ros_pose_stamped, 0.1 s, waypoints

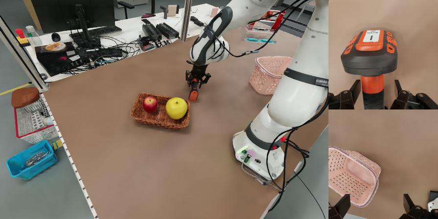R 231 -289 369, -11 31 -95, -3 -95 -30, 88. L 442 435 46, -1 -1 -100, -75 -67 1, 61. Camera 2 1096 671, 48 -46 -75, -63 -77 8
right_pose: {position: {x: 0.2306, y: -0.2892, z: 0.3689}, orientation: {x: -0.986, y: 0.005, z: 0.059, w: 0.155}}
right_gripper: {position: 0.0884}
left_pose: {position: {x: 0.4423, y: 0.4351, z: 0.0465}, orientation: {x: 0.913, y: -0.408, z: -0.002, w: 0.004}}
left_gripper: {position: 0.0611}

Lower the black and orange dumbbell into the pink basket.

right_pose: {position: {x: 0.2304, y: -0.2892, z: 0.3696}, orientation: {x: -0.987, y: 0.005, z: 0.058, w: 0.147}}
left_pose: {position: {x: 0.4493, y: 0.4361, z: 0.0462}, orientation: {x: 0.917, y: -0.400, z: 0.001, w: 0.000}}
left_gripper: {position: 0.0212}
